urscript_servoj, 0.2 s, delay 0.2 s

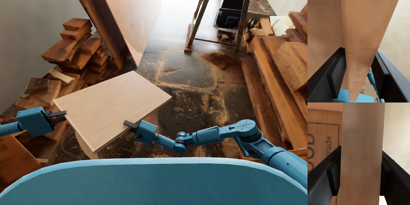R joints 142 -89 -33 64 -95 -53 -98, 379 139 638, 39 91 14, 10 -19 98, 29. L joints -79 -52 76 -96 -119 74 -15, 413 446 685, 40 -90 -16, 22 -8 97, 29. Torso joints 16. Base. Camera 65 -1 1262, 59 -1 -81, -2 -100 -1
servoj([2.4772, -1.5503, -0.5783, 1.1250, -1.6567, -0.9190, -1.7179]) # right
rq_move(152) # right
servoj([-1.3708, -0.9052, 1.3215, -1.6834, -2.0762, 1.2892, -0.2684]) # left
rq_move(153) # left
set_torso([0.016])
set_base([0.000, 0.000, 0.0000])

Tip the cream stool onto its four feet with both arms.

servoj([2.4792, -1.5727, -0.5987, 1.1043, -1.6748, -0.9157, -1.7119]) # right
rq_move(161) # right
servoj([-1.3384, -0.9243, 1.2771, -1.6450, -2.1010, 1.3317, -0.2034]) # left
rq_move(167) # left
set_base([0.000, 0.000, -0.0003])
